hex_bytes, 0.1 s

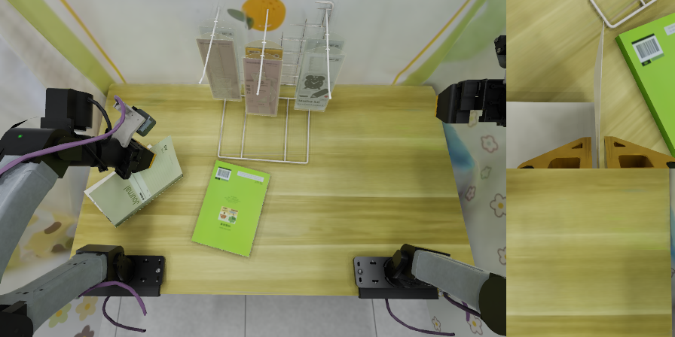R 371 432 265, 0 88 48, 100 1 -1, 93. L -241 587 243, 48 83 28, 75 -23 -62, 2. Camera 749, -2 94 34, 100 2 0

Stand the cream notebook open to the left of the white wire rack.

8008008008008008000007EF8197F67BE76E8A1FFF
